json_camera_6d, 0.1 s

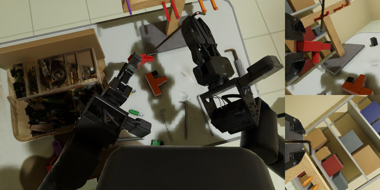R 124 -181 535, -31 -92 23, 77 -11 63, 7. L -29 -102 645, 31 -74 60, -50 41 76, 24. Camera 780, 0 -23 -97
{"right": {"position": [0.124, -0.181, 0.535], "rotation": [0.558, -0.370, -0.743, 0.769, -0.106, 0.630], "gripper": 0.007}, "left": {"position": [-0.029, -0.102, 0.645], "rotation": [0.808, 0.539, 0.239, -0.499, 0.408, 0.765], "gripper": 0.024}}

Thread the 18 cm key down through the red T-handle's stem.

{"right": {"position": [0.124, -0.181, 0.535], "rotation": [0.558, -0.369, -0.743, 0.769, -0.107, 0.630], "gripper": 0.000}, "left": {"position": [-0.023, -0.105, 0.646], "rotation": [0.799, 0.547, 0.248, -0.509, 0.398, 0.763], "gripper": 0.000}}
